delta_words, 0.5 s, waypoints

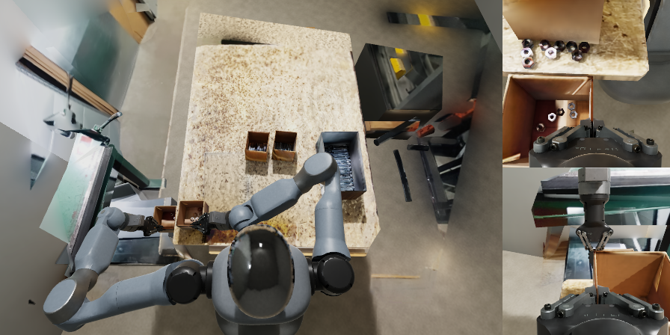R -289 1171 196, -80 60 1, 1 0 100, 3. L -453 1310 203, 43 90 0, 1 0 -100, 3. Camera 1281, -2 93 37, 100 2 0

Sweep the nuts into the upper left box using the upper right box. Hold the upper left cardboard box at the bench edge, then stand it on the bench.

R left 43 up 1 near 1 close 3 L right 0 tipaway 0 close 3
